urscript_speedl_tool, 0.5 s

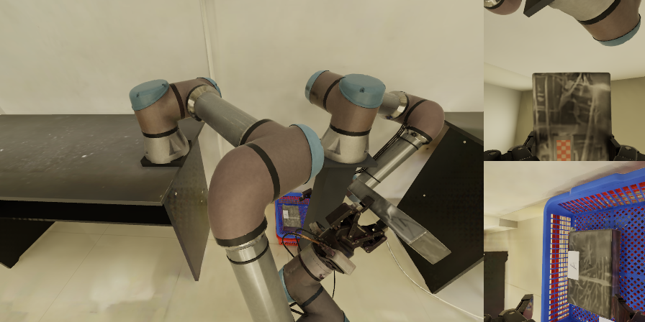R 343 896 768, -66 75 6, 74 66 -7, 87. L 299 350 282, 65 -73 21, -76 -64 13, 72. Camera 1115, -2 59 81, 100 3 0

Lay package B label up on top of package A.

speedl(in_tool([0.000, 0.000, 0.000, 0.00, 0.00, 0.00]), a=5) # right
rq_move(0) # right
speedl(in_tool([0.145, -0.194, -0.007, 0.31, -0.03, 0.59]), a=5) # left
rq_move(160) # left
